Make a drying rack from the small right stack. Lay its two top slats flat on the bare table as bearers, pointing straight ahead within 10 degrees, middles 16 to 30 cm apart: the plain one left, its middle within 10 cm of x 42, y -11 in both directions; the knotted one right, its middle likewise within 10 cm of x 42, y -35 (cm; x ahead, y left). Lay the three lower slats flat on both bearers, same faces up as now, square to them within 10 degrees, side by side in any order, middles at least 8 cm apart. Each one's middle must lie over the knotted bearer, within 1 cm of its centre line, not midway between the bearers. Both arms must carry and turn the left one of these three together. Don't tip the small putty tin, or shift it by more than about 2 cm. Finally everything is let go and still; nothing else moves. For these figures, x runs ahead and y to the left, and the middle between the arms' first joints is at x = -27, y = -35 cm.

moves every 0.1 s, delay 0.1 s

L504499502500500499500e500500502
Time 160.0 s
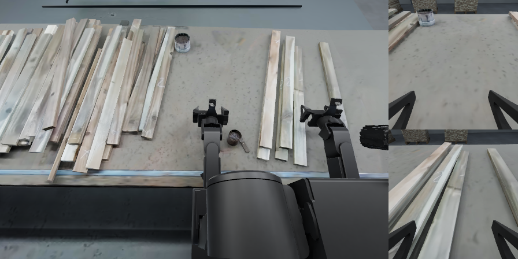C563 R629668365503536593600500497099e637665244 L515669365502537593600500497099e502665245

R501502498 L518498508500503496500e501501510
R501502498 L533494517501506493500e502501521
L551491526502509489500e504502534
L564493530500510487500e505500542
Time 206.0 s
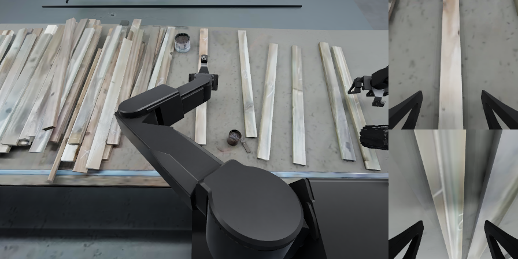C563 R691672387504597522402500518080e686581312 L508666398503576565600500495079e460600316

R461496496499498500500e501499499
R460497498e498501502
R456497502501499502500
R453500501
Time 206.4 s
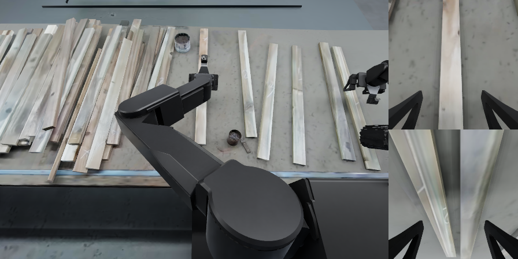C563 R681669386506597522402501521080e686579312 L508666398503576565600500495079e460600316

R450499502500497502500
R452499503
R454498503
R455497503500498501500
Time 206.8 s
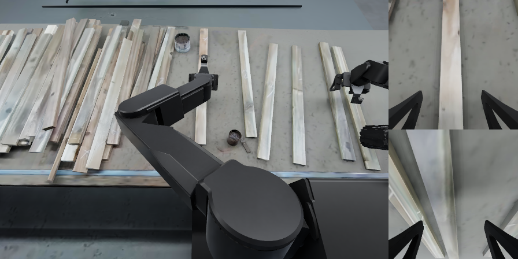C563 R665669387506597522402501521080e682580316 L508666398503576565600500495079e460600316

R455497502
R455497503500499501500
R454497502
R455497503
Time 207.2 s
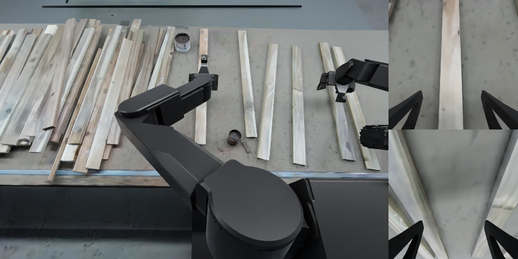C563 R650668388506598521403501523080e676581321 L508666398503576565600500495079e460600316

R456498501500498501500
R459503501
R463507500500499500500
R471509498
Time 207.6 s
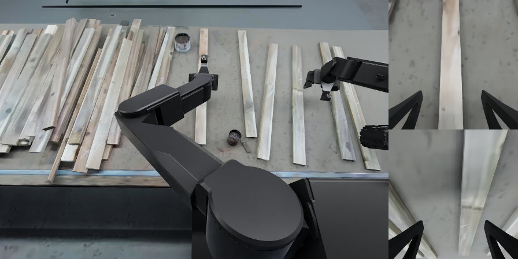C563 R635668389506597522403501523080e669583326 L508666398503576565600500495079e460600316

R477506499
R486503500
R493506500
R498510500
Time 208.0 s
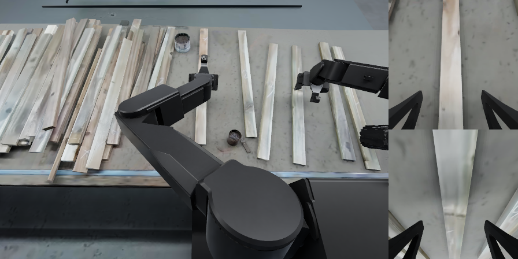C563 R627670389505598522402500522080e664585329 L508666398503576565600500495079e460600316

R501511500
R500509500
R498507501
R498508501
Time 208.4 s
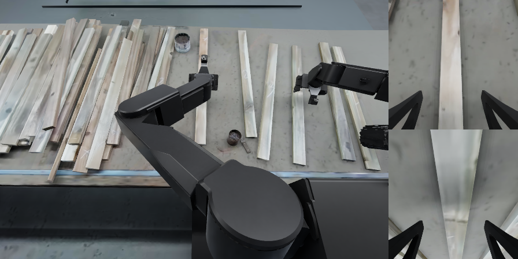C563 R627674389506598521403501523080e663587329 L508666398503576565600500495079e460600316

R498509501
R499506501
R499502501
hold
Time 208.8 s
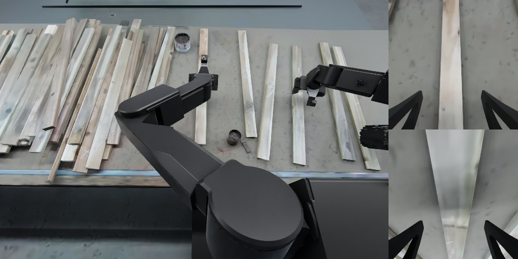C563 R627677389506598521403501523080e662589330 L508666398503576565600500495079e460600316

R499499502
hold
R499499502
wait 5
R500507500
R500512500
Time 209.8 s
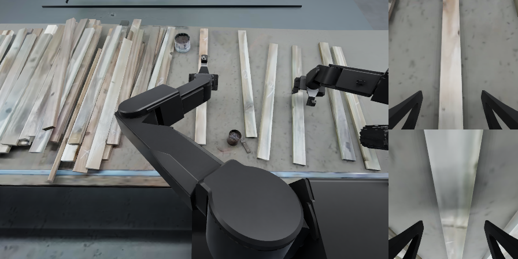C563 R626677389505598521403501522080e662590330 L508666398503576565600500495079e460600316

R500516497
R501512497
R501509499
R501508500
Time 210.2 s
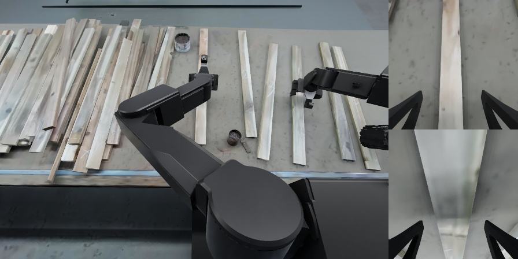C563 R626681389505598521403500523080e661592330 L508666398503576565600500495079e460600316

R501510499
R501510498
R501510499
R501508499
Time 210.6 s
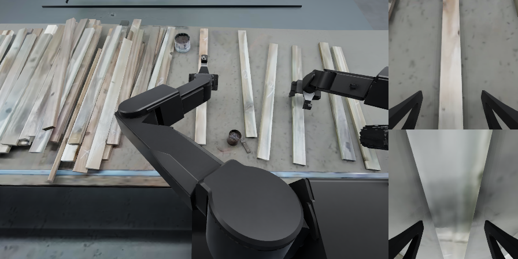C563 R626684389505598521403500523080e660594330 L508666398503576565600500495079e460600316

R501505499
R501503499
R502502499500500500460
R501502499500500500460
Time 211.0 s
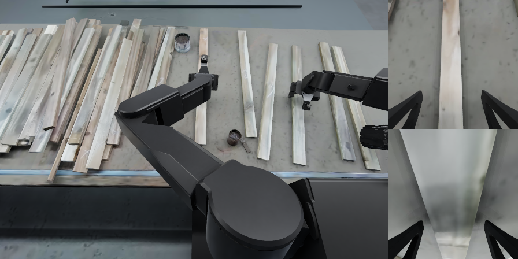C563 R626685389505598521403500523073e660594330 L508666398503576565600500495079e460600316

R502502498500500500460
R502502498500500500460
R502502498500500500460
R502502498500500500460
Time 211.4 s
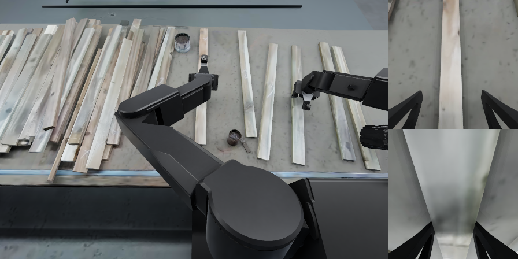C563 R626685389505598521403500523049e660594330 L508666398503576565600500495079e460600316

R502502498
R502502498
R502502498
R502502498
R502502498
R502502498
R502502498
R502502498
R502488498
R502474498
R509465499
R523458504
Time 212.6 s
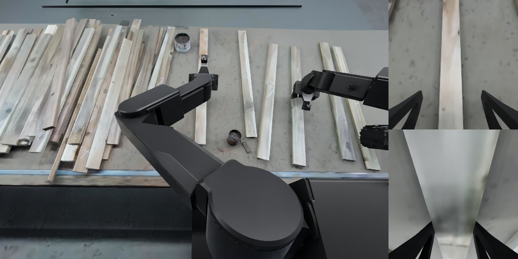C563 R624682387504598519402500521049e661593330 L508666398503576565600500495079e460600316

R534463504
R541478501501501499490
R542491498501499499490
R547495497
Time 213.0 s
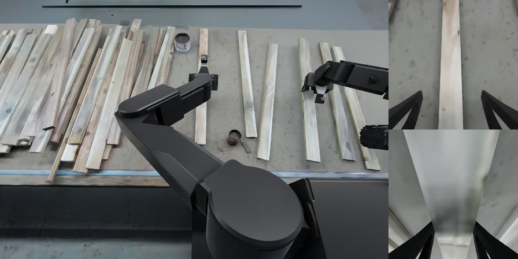C563 R633672389503598521402499520049e668585327 L508666398503576565600500495079e460600316

R536494498501501499490
R536492500
R538492502501499499490
R549491502
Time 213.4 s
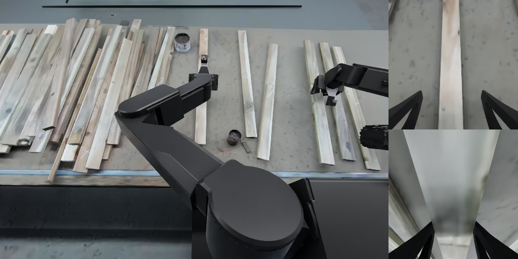C563 R643673386502598520401498517049e674584322 L508666398503576565600500495079e460600316

R545491502502504498490
R545492501502503498490
R542492501
R549491501501501499490
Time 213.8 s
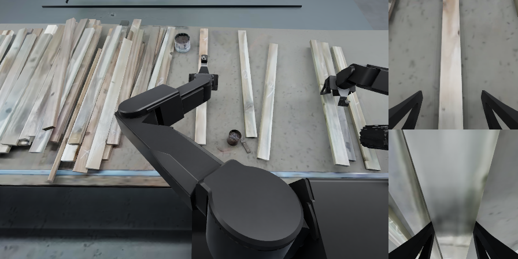C563 R655673386502598520401499515049e679583318 L508666398503576565600500495079e460600316

R543491501501503498490
R545491501502504497490
R543492501
R551491500
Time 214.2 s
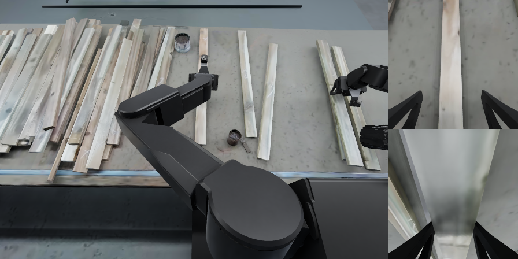C563 R665673386502598520401499513049e683582315 L508666398503576565600500495079e460600316

R545492499501504498490
R546493498501503498490
R544494499
R552495497501502498490
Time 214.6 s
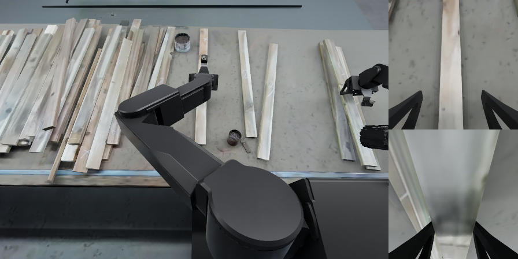C563 R677672386501598521401498511049e686581312 L508666398503576565600500495079e460600316

R550505495501504498490
R541514494500505498490
R525518494500504498490
R514515497
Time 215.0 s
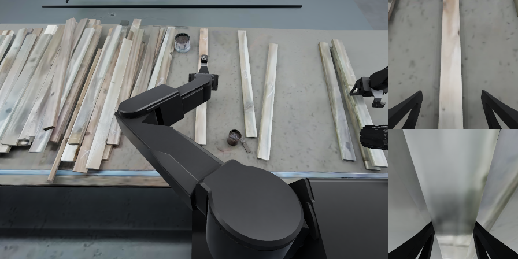C563 R690676385502598521401500512049e687583311 L508666398503576565600500495079e460600316

R504510501
R500507504
R499505503
R501504502
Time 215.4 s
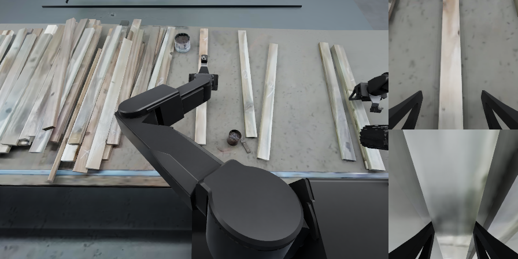C563 R692681384504598521401501513049e685586312 L508666398503576565600500495079e460600316

R501502503
R500502502
R500501501500500501533
R499502500500500501533
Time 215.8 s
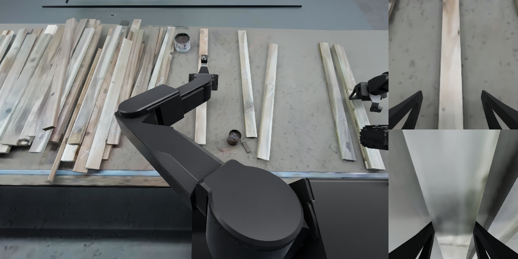C563 R693681385504598522401501513049e685587312 L508666398503576565600500495079e460600316

R500501500500501500529
R498501500500500500509
R498501500
R498501500
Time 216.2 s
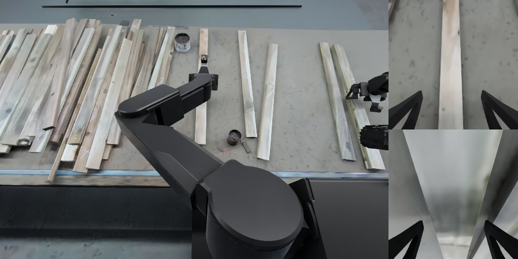C563 R693681385504597522401501513080e685587313 L508666398503576565600500495079e460600316

hold
R499490499
R500479499
R497466500
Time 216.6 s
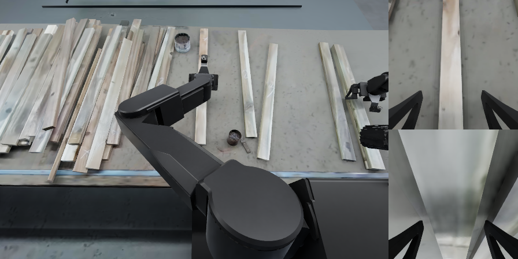C563 R693681385504598522401501513080e685587313 L508666398503576565600500495079e460600316

R503456501
R506463498
R492479499500501499500 L507499493
R477490500499502500500 L515498485501501500500
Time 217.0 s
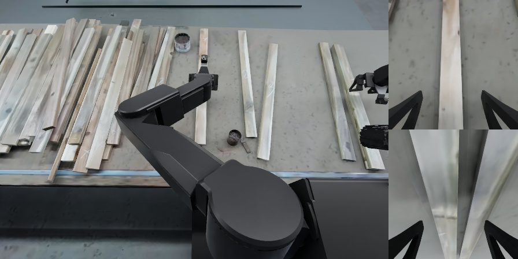C563 R688668386503598522401500514080e688579310 L508666398502576565600500497079e460600316

R466492502 L526497479501505499500
R460493506500499501500 L532496474501506499496
R454495509 L531499468500505499500
R454496509500498501500 L536502464499506499500
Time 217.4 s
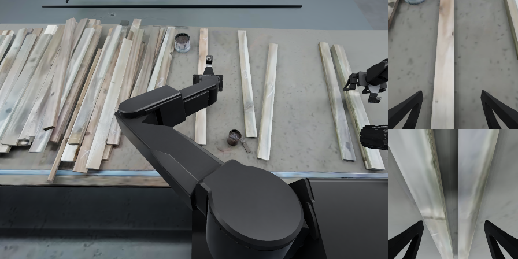C563 R681667386505598520402501518080e687578311 L513662394502574567600501496079e460600316

R457494508 L537502464499507499500
R459494509500499501500e488505511 L538501465500507498500
R459494509e487505512 L540500465500507498500
R458497508500499501500 L540502463499507498493
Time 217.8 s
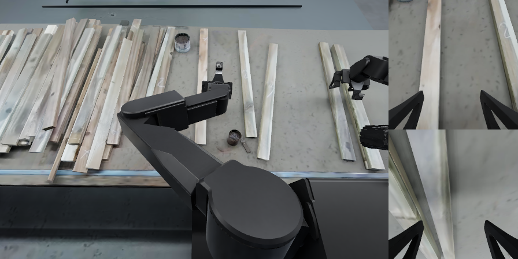C563 R663666389504598519402501519080e681579318 L523660382504573569600501493076e461602317

R459502503 L539500464499507498493
R460501504499500501500 L538500464499507499500
R460501504 L538499465500506499500
R460500505499500501500 L539499464500507498500
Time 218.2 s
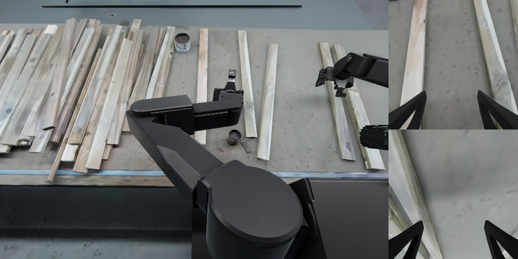C563 R648666391504598517402501520080e673581324 L534658372507572570599502489069e466605320

R460500504 L538500464499507498500
R460500506 L535501463499507498494
R463500505499500501500 L536499464499507498494
R464500506499501501500 L535499463499506499500
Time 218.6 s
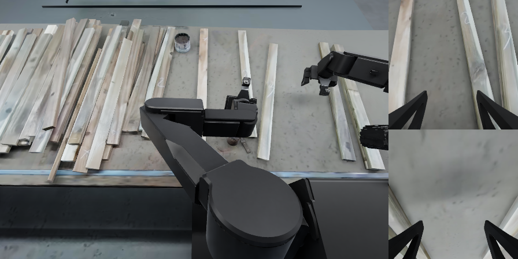C563 R632667393504599515402500520080e664583329 L545657361510570570599501484065e474609324

R466500508 L537500465500507499500
R466500507499502500500 L539501467499508498500
R466500506 L534509465497505499500
R465500508500502500500 L532528469493502501500
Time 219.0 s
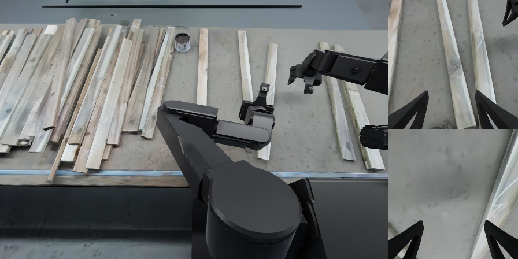C563 R617667395504599514402501521080e653584335 L559652351518566573597499476063e486617326

R466500507499502501500 L530529484497500502500
R466501507 L529524492
R471504507500503500500 L526529491498498502500e526534482
R475507506 L522531493498498502500e519537475
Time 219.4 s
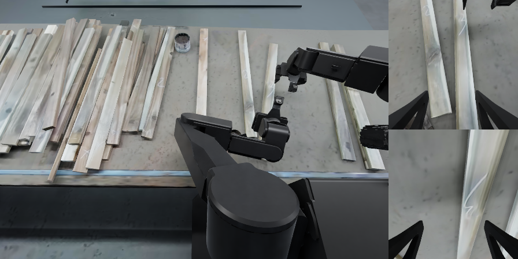C563 R602667397503599513402500522080e641586338 L572659343520568570596499474063e497629322

R481509505 L514531495497497502500
R487506505499502500500 L510521500
R493503505 L508515500e506521480
R498505504 L504517499e501525473
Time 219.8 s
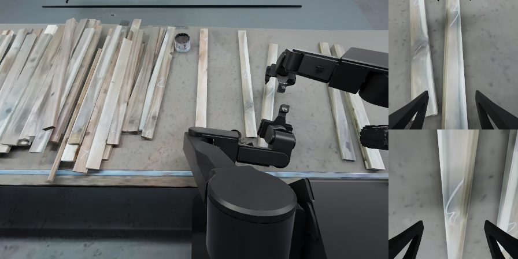C563 R593670398503599512403500524080e632589340 L578666341519568571596500474063e503639315

R502509502 L499521497497497500500
R503510501 L497518500498497501500
R502508502 L498514502e498515480
R501506503 L498514500e498517477
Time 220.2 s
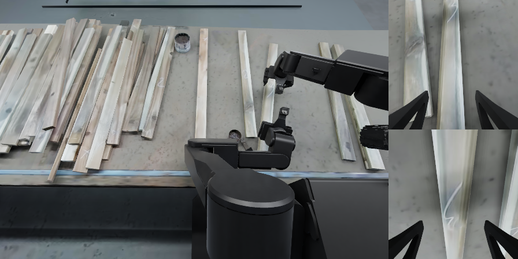C563 R593674398503599511403500524080e630591340 L579670341519569570597500474063e502645308

R501506502 L497518497497497500500
R502507502 L499515499
R502504502 L499511501
R502501502 L499510499
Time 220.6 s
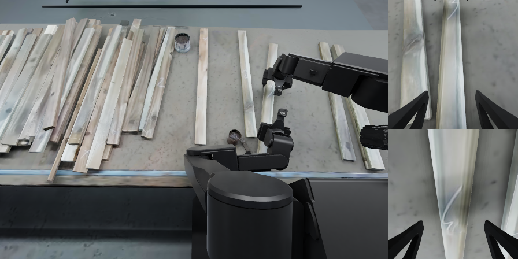C563 R593676398503599511403500524080e629592340 L579673341519569570597499475063e501649303

R502499503 L499508499e501506491
R502499503 L500507498e501506491
R502499503 L499508498
R501499502 L500504499
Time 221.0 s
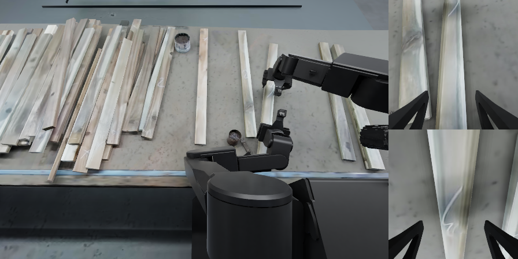C563 R593677398503599511403500525080e629592340 L579674341518570570597499475063e501650301

L500502500
hold
hold
hold
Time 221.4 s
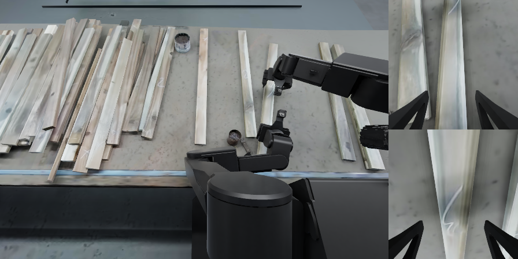C563 R593677398503599511403500525080e629592340 L579675341518570569597500476063e502650301

hold
hold
R500507501
R500513500
R500516498
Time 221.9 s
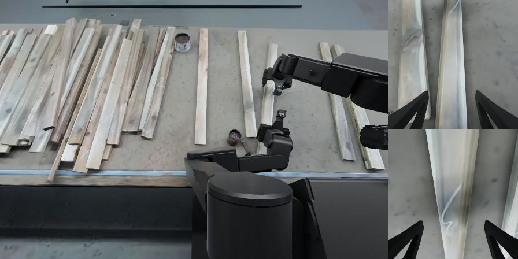C563 R593677399503599512403500525080e628593340 L579675341517570569597500476063e502651301

R501512497
R501508500
R501507501
R501509499
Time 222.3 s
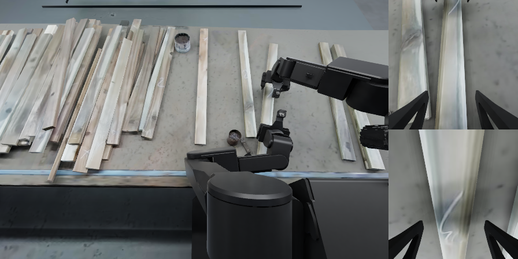C563 R593681399503599511403500525080e627596339 L579675341517570569597500476063e502651301

R501510498
R501510498
R501509499
R501506499
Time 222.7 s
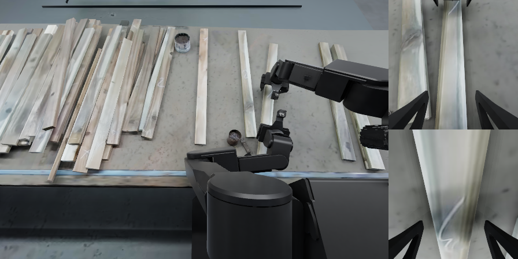C563 R593684399503599511403500525080e626597339 L579675341517570569597500476063e502651301

R501503499
R501501499500500499460
R501501499500500499460
R500501499500500500460
